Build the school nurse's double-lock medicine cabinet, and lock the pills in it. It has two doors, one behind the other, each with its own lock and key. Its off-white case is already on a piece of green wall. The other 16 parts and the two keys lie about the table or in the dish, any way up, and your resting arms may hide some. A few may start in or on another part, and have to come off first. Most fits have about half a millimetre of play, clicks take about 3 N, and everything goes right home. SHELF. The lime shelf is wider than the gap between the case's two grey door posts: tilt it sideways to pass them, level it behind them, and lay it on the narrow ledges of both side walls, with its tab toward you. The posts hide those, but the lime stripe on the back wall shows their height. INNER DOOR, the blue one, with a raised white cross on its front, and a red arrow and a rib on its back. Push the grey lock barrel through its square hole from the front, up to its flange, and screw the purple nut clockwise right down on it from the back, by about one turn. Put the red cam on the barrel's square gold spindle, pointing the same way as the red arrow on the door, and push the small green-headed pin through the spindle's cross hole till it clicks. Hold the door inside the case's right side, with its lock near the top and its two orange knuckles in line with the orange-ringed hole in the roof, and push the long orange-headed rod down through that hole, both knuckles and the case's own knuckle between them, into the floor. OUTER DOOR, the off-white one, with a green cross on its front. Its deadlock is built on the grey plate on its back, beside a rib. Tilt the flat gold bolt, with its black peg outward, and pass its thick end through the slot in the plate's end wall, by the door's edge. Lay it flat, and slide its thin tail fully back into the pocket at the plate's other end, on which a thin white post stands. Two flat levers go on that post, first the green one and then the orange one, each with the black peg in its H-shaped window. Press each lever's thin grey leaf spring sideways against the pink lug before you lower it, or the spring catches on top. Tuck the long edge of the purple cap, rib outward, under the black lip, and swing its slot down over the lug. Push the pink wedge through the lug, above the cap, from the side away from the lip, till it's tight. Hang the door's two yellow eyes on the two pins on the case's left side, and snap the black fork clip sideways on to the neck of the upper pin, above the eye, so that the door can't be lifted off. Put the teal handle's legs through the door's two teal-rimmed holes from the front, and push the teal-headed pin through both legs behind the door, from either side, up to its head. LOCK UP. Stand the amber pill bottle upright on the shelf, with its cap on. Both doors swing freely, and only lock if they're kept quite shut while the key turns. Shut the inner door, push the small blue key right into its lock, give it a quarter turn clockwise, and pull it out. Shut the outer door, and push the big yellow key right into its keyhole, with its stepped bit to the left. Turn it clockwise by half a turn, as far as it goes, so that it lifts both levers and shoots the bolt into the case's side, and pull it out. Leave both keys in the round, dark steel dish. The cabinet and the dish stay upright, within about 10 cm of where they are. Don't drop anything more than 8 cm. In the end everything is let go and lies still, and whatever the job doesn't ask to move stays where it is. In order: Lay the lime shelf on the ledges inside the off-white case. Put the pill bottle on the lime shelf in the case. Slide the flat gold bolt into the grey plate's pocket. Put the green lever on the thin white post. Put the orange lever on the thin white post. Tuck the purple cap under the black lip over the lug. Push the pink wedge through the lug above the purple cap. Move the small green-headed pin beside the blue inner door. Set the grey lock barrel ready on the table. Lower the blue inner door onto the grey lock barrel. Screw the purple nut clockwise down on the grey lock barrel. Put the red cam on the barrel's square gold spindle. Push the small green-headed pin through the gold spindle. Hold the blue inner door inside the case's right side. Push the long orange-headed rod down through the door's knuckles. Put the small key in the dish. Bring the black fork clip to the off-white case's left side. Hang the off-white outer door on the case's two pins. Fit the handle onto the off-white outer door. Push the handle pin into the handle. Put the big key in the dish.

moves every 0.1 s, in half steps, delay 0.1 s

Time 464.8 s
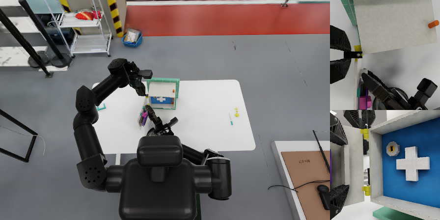C560 R466783417447501585500600499070e561756309 L464763428526596492478498403013e413689354

L508498499
L508498499
L508498499
L508498499
L508498499
L508498499
L508498499
L508500499
L504500499
L500500500498500500490
L500500500498500500514
L500500500500500500512
L500500500500500500510
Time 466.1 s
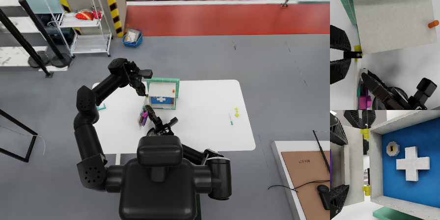C560 R466783417447501585500600499070e561756309 L464763428526596491477497403017e413689354

L494502501
L494502501
L494502501
L494502501
